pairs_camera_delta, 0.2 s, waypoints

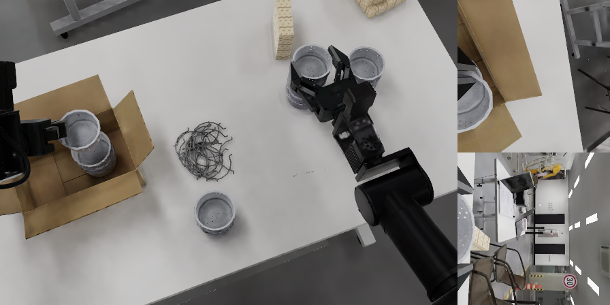R 159 -180 1094, -42 -85 31, 91 -39 14, 75. L -303 -43 1015, 26 -20 95, 96 -3 -27, 7. Camera 1105, 0 -35 -94

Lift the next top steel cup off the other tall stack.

R: position x=-4 y=-4 z=-15 rotation rx=+0.0 ry=+0.0 rz=-0.2 grip=-9 | L: position x=+0 y=+15 z=+33 rotation rx=-0.5 ry=-0.1 rz=-0.1 grip=-7
